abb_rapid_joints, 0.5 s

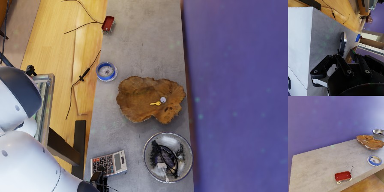R joints -32 40 -18 -118 46 99 -92, 340 -194 56, 3 84 -55, -17 54 82, 40. Camera 492 -321 937, 3 45 -89, 100 -7 0
MoveAbsJ [-32.1,39.8,-18.1,-117.8,45.8,98.8,-92.4], vmax, fine, tool0;
g_MoveTo 39.9;

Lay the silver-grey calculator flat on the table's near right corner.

MoveAbsJ [-33.6,44.5,-17.8,-113.0,45.8,98.5,-92.9], vmax, fine, tool0;
g_MoveTo 46.3;
